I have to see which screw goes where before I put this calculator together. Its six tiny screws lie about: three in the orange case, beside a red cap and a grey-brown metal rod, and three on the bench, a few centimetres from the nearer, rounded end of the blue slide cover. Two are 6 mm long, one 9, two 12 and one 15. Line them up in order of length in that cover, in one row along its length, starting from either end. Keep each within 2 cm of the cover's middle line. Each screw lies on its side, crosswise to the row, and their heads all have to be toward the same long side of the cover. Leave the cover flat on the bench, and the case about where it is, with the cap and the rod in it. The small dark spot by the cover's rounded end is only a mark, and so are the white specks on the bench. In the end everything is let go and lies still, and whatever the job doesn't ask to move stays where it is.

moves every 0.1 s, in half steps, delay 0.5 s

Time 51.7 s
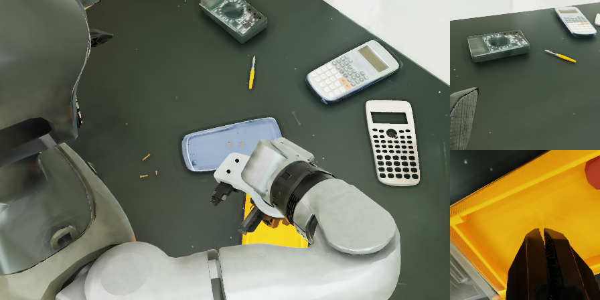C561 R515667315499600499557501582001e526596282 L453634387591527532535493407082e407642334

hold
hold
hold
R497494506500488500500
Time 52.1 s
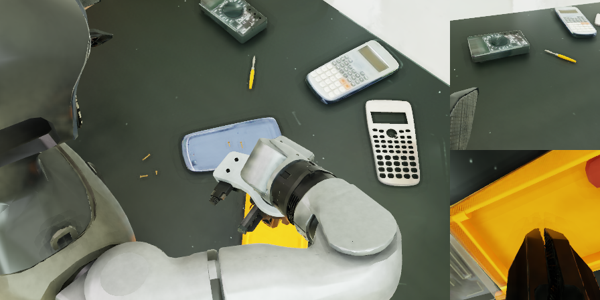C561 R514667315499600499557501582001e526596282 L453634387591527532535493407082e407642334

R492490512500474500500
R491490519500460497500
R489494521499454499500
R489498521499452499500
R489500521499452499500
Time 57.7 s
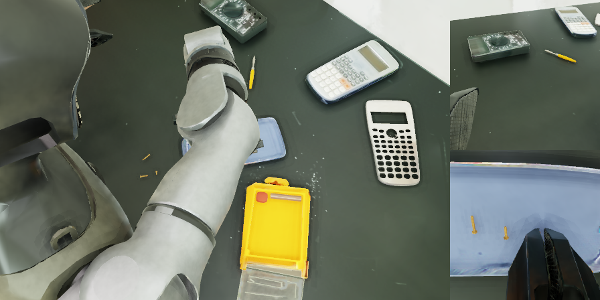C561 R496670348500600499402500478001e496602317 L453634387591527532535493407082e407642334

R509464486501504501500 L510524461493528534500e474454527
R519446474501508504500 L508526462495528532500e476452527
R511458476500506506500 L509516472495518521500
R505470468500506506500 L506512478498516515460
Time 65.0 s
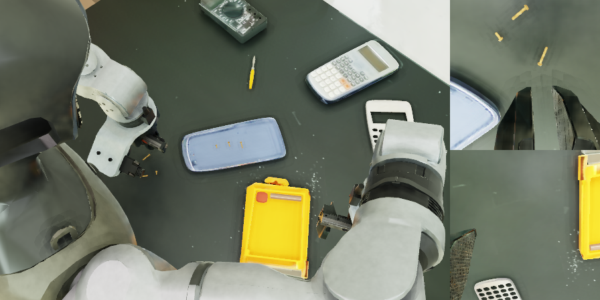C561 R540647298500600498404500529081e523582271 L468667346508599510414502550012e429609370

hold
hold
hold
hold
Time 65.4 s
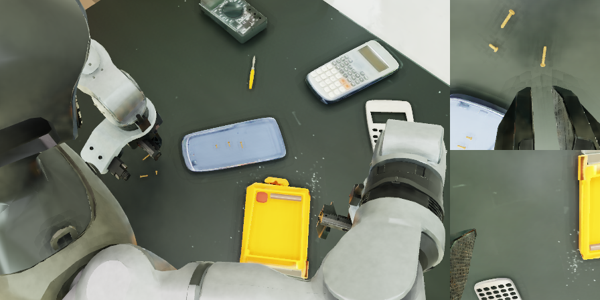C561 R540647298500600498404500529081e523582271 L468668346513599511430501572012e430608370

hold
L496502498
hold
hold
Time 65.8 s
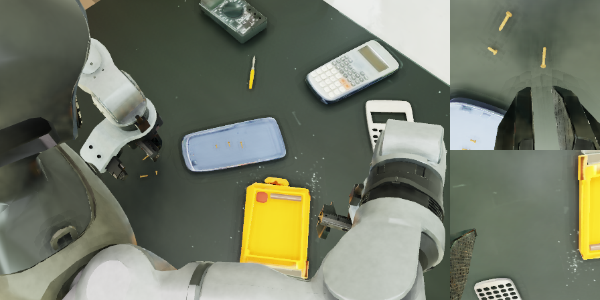C561 R540647298500600498404500529081e523582271 L468669346513599510432501574012e430608370

hold
hold
L495502494
L492504488500502500500
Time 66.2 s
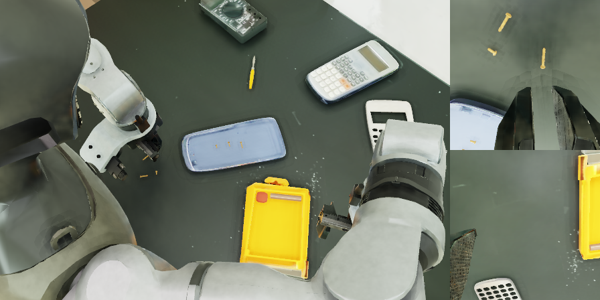C561 R540647298500600498404500529081e523582271 L468669346513599510432501574012e430608370

L489504485
L491504487
L495508489
L499514493
L499510496
L500506500
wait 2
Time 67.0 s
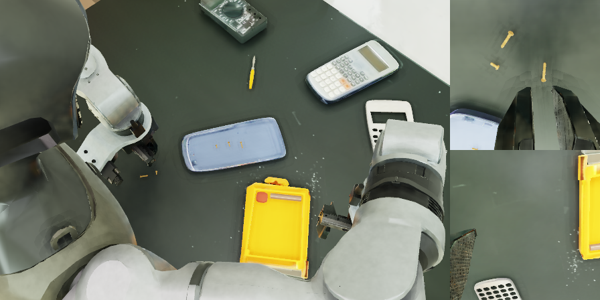C561 R540647298500600498404500529081e523582271 L467669344513599509432502574012e429608370

L499508499
L500514500
L501516499
L501510499
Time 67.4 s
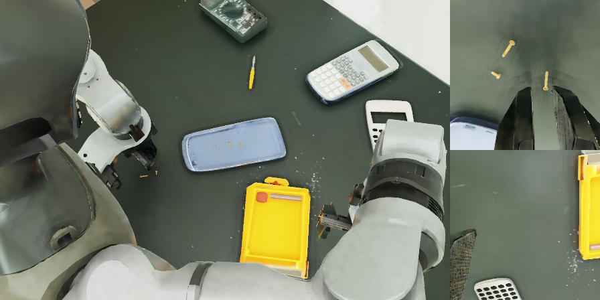C561 R540647298500600498404500529081e523582271 L466671344513599509433501574012e429610369

L501510499
L500510497
L500510497
L500510497
L499510499
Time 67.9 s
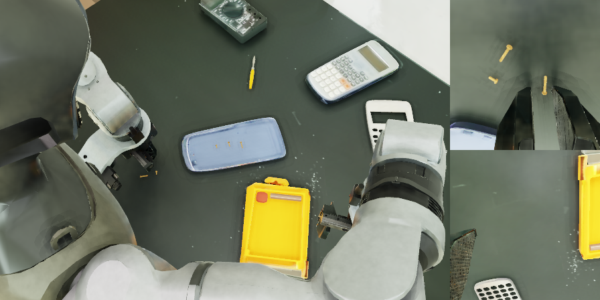C561 R540647298500600498404500529081e523582271 L466672344512599510433501574012e429610369

L499510499
L497510497
L497510497499500501488
L499510499499500501488
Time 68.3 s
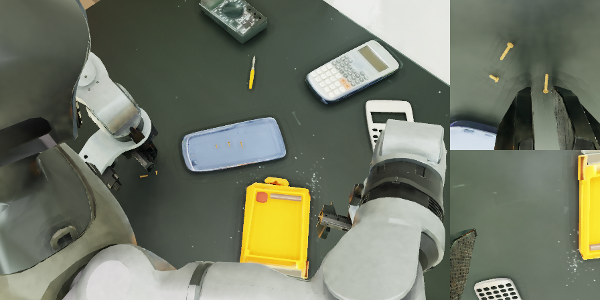C561 R540647298500600498404500529081e523582271 L466672344513599511434501575012e429610369

L499504493
L497504491
L497492491
L499480493
L499470493
L500464494
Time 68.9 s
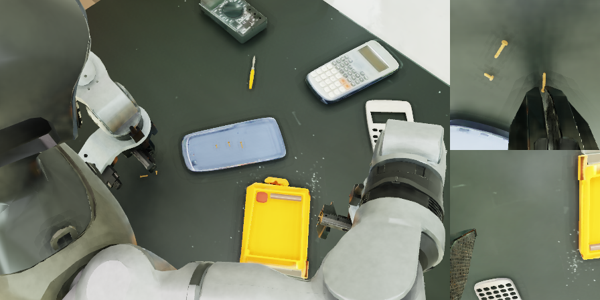C561 R540647298500600498404500529081e523582271 L466672345513599512433500574002e429610369

L500476494
L500488494
L500496497
hold
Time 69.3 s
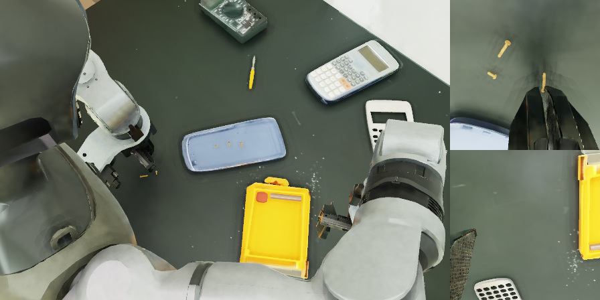C561 R540647298500600498404500529081e523582271 L466670344513599510433501574002e429609369

hold
hold
hold
hold
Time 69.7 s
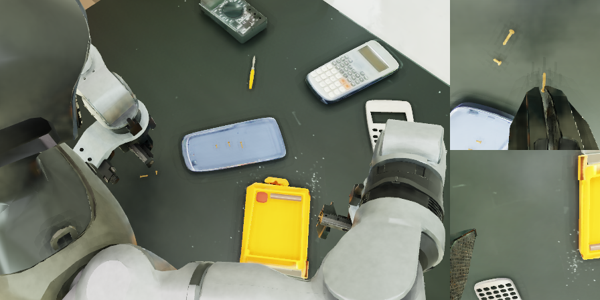C561 R540647298500600498404500529081e523582271 L466667344512599510433501574002e429607370

L520492504500488500499
L538484506500476500499
L562482511500462500499
L569486515500454500499
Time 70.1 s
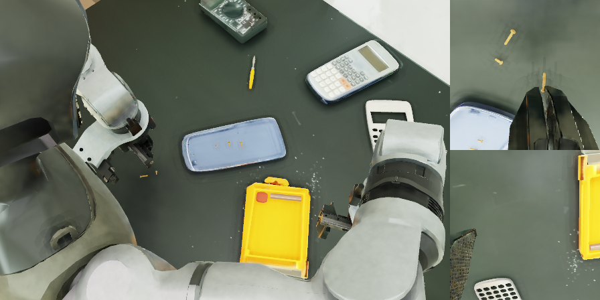C561 R540647298500600498404500529081e523582271 L466666344513599510433501574002e429607370

L576488517500450500499
L577490521501448499499
L578492522501448499499e571488485
L580494524501446499499e571482480
L576500522501446501499
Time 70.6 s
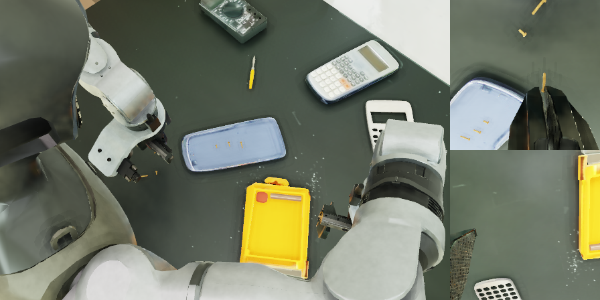C561 R540647298500600498404500529081e523582271 L474664344511599511424501565002e436608370

L574504521500446500499
L578502525501446499499
L581498525503448497499e564488457
L554496520502464496499e543480470
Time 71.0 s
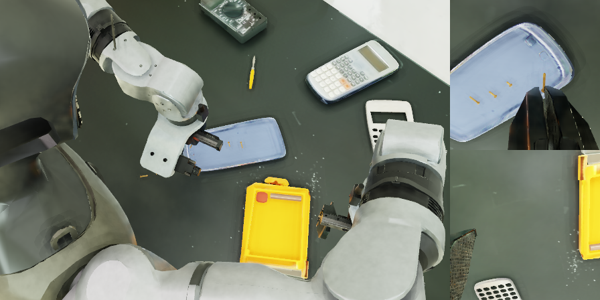C561 R540647298500600498404500529081e523582271 L488662345508599514409501542002e448610367

L546502523503468497499
L542508518501470499499
L550506519503470497499
L539500521503476497499
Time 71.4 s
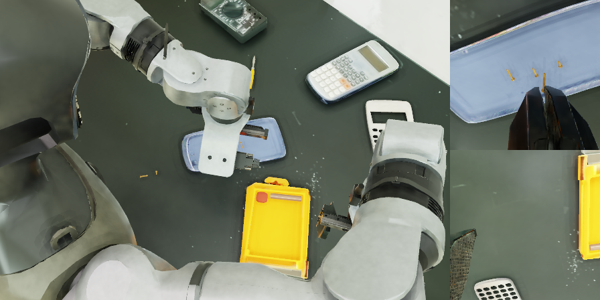C561 R540647298500600498404500529081e523582271 L501663347502599515401500515002e460609361

L531502518502482496499
L525504515503486494499
L524506511503488494499e518494478
L518508511503490497499e516496477
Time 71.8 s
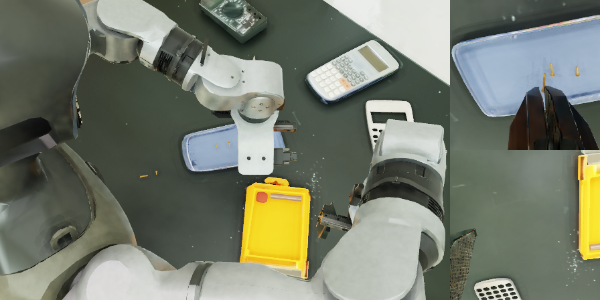C561 R540647298500600498404500529081e523582271 L509665348498599516400499497001e468609355

L515508513503490500499
L516506515503490497499
L516506515503490497499
L511504515504492499499
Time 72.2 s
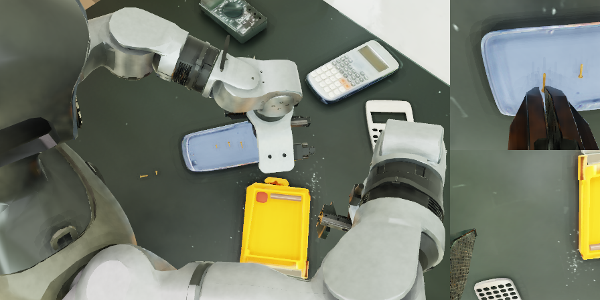C561 R540647298500600498404500529081e523582271 L514666350497599516401499488001e471610351

L507502513504496499499
L504498513
L502498511
L502498511
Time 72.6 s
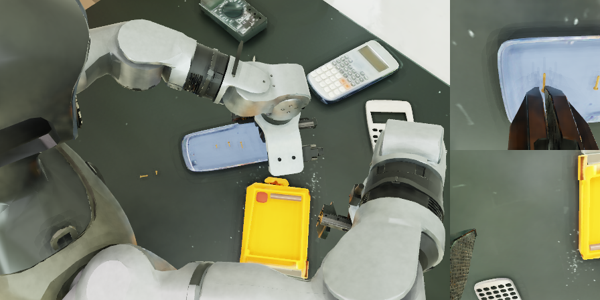C561 R540647298500600498404500529081e523582271 L516669350497599515402500482001e474610346

L503498509
L501498507
L501498504
L503498503
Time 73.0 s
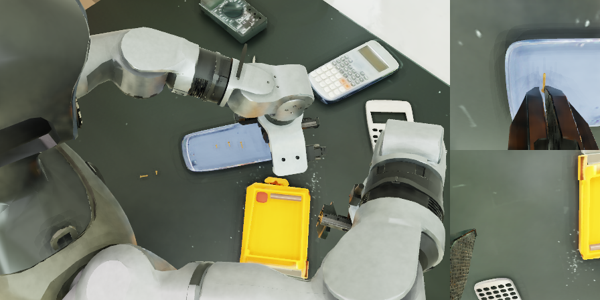C561 R540647298500600498404500529081e523582271 L517669350497599515402500481001e475611344

hold
hold
hold
hold
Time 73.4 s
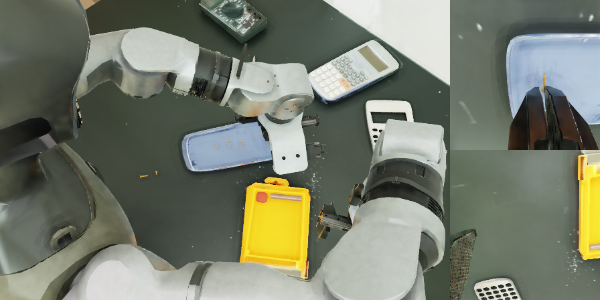C561 R540647298500600498404500529081e523582271 L517669351497599516402500480001e475611344

hold
L500500500
L500500500500500500514
L500502500500500500510
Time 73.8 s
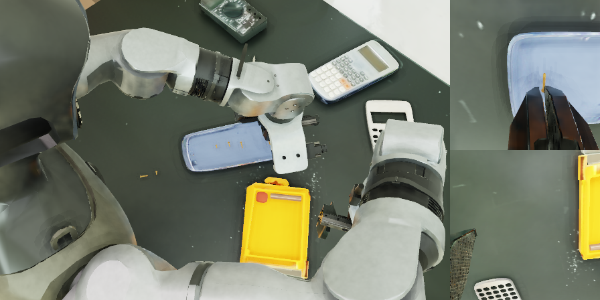C561 R540647298500600498404500529081e523582271 L517669351497599516402500480001e475611344

L500494500500500500506
L500486500
L475470493492500497500
L448458488483502497500
L427466472475504496500
L425480449469512496500
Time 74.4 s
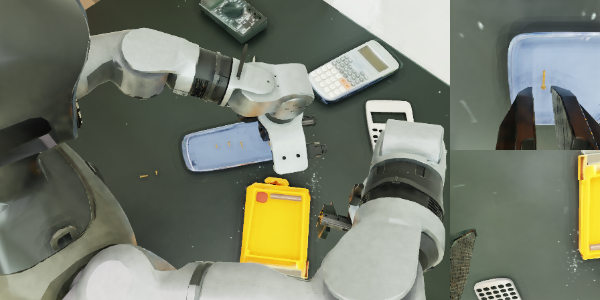C561 R540647298500600498404500529081e523582271 L518669351497599516402500480011e475611344

L422488452468510495500e433482557
L448494461475508496500e455486534
L445500461476508498500
L438500465475506496500
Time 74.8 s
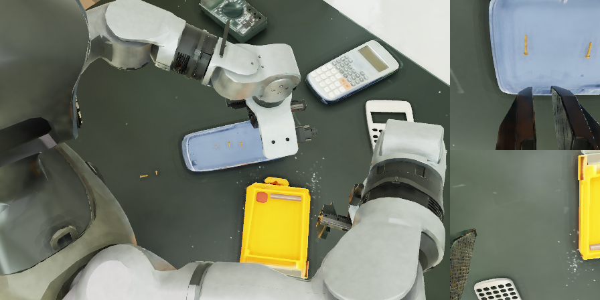C561 R540647298500600498404500529081e523582271 L512664354499599513402502479011e469607354

L422500466469506496500
L449498466476508495500
L452500466476508495500
L446504468476506495500
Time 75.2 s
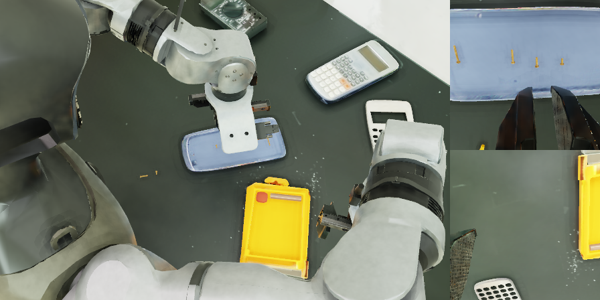C561 R540647298500600498404500529081e523582271 L500662349501600499401501483011e457604364

L437506471475504496500
L450504470477508496500
L470500473483506497500
L477504478486504497500
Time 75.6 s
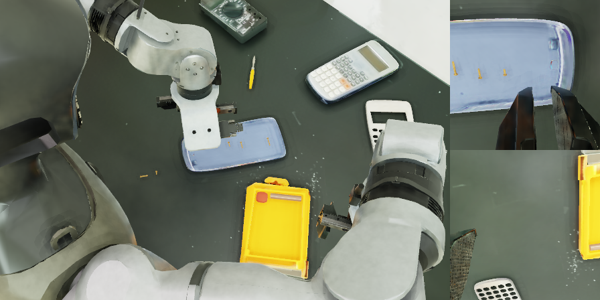C561 R540647298500600498404500529081e523582271 L488662346503599487401500485011e446604369

L478510482487502498500
L477512484489502500500
L481510485492502500500
L479510487492502500500
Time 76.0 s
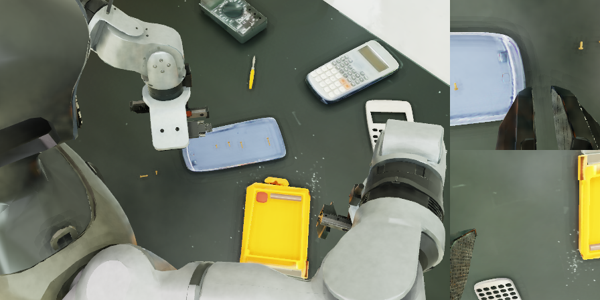C561 R540647298500600498404500529081e523582271 L479664344503597477401500486011e437605370

L481510488492502500500
L481508488492502500500
L483508488492502500500
L486506491494502500500
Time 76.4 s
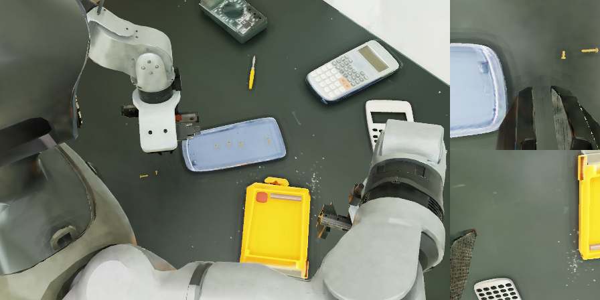C561 R540647298500600498404500529081e523582271 L475665342504595471401501488011e433605370

L490504490
L495502494e490512498
L493502493
L497498494
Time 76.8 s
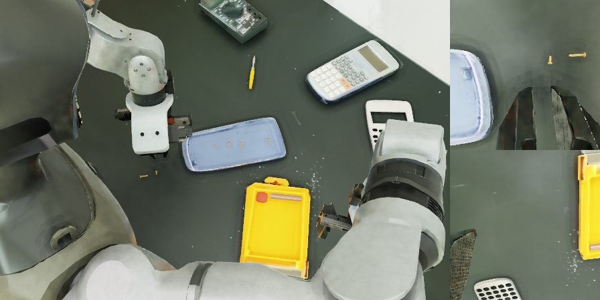C561 R540647298500600498404500529081e523582271 L473667341505594468401501489011e431606370

L499496493
L497498494
L496500496
L496502498
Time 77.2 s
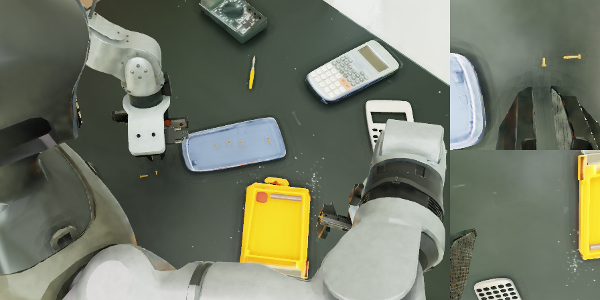C561 R540647298500600498404500529081e523582271 L472667341504594467401501489011e430606370

hold
hold
hold
L500502494
